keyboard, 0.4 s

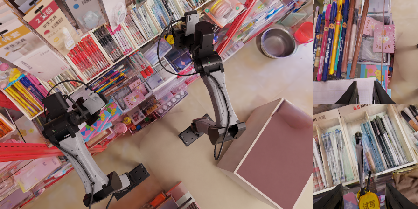R 87 677 475, -44 38 81, 90 17 40, 45. L -236 737 169, 33 78 54, 65 22 -72, 18. Camera 802, 0 98 22, 100 0 0

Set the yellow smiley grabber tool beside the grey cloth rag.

R> a1 r1 L> d21 f7 w27 i1 e5 j1 x1
